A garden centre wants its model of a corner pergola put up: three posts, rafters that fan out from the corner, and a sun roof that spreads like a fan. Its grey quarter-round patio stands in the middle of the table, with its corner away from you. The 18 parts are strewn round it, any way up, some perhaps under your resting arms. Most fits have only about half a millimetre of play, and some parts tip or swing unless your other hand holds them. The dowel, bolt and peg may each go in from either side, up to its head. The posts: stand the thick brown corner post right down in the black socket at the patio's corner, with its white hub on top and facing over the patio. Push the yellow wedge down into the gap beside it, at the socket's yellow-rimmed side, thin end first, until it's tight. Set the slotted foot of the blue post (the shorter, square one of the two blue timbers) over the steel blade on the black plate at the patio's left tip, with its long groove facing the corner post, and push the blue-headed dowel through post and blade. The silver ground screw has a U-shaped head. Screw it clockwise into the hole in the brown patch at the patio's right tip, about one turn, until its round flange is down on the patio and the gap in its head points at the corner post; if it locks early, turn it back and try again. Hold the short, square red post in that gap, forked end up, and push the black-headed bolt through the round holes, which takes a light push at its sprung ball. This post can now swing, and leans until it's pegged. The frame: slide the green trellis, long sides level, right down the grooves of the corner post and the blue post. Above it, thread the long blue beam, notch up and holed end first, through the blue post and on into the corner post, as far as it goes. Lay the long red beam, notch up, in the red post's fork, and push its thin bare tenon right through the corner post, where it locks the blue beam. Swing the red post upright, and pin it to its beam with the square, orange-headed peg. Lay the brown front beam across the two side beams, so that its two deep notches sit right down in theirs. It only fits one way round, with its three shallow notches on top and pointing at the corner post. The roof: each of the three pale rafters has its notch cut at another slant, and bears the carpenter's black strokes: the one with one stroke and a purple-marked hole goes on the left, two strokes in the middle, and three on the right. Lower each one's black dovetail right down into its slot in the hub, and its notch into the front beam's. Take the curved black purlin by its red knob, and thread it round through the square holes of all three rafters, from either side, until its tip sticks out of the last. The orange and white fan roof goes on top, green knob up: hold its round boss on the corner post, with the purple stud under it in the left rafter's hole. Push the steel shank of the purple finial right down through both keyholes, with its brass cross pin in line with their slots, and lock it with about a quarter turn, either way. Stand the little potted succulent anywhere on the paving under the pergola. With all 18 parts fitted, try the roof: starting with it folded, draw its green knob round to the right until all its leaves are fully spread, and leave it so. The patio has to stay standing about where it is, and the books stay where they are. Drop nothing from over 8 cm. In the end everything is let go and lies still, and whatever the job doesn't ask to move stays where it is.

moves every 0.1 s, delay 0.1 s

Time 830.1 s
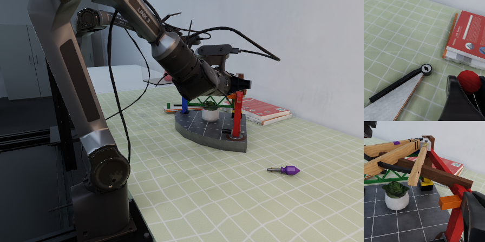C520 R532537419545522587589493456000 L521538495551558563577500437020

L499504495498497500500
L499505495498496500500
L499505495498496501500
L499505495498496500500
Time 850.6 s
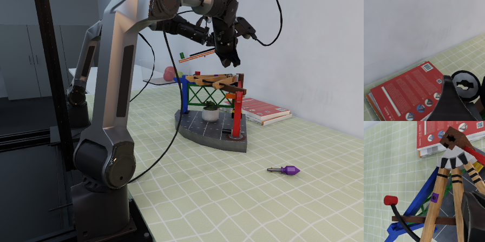C520 R536528459521571567540557428000 L544512501591536481482493402029

R498496491505511511500 L513506463502503509490
R498496491506511511500 L514514464502502511490
R498496491506511512500 L514517466503500511490
R498496490506511512500 L513517467504499510490
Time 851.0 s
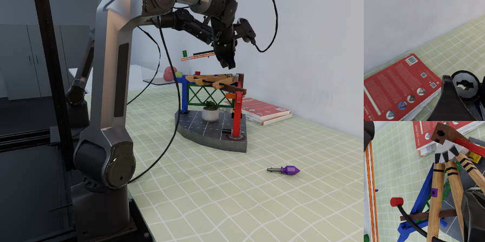C520 R535528456520571568524564427000 L547515487585547478478494403029

R498496490505511513500 L513516467505497509490
R499497491505510512500 L512514470505496508490
R498497490505512513500 L511513475504495506490
R496498489506512513500 L510512480504495504490
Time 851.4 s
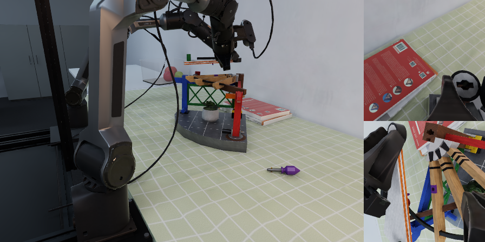C520 R534527453518570569506570429000 L551523475579559482480497402029

R498498491505510511500 L508507488503496502490
R498497490505511512500 L505501495501497500490
R497498488506513514500 L504495500
R496498487506514515500 L503492502
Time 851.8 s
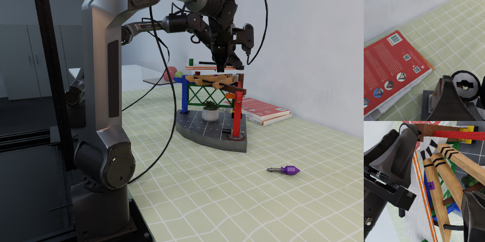C520 R532527450517569571488573432000 L553528470576563486483499402029

R497498489506513514500 L503492503
R498498491505511512500 L503492504
R498498492505510511500 L503492504
R498498492504510510500 L503492503
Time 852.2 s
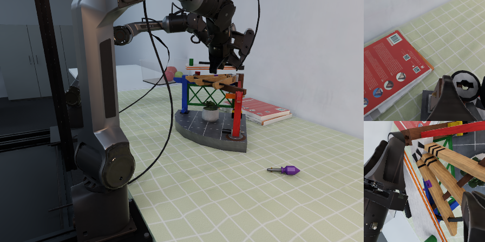C520 R531528446517567572469573439000 L553528470576563486483499401029

R498498492504510510500 L503492503
R499498493504508509500 L503492503
R501498495503505505500 L503492503
R502498498502503503500 L503493503
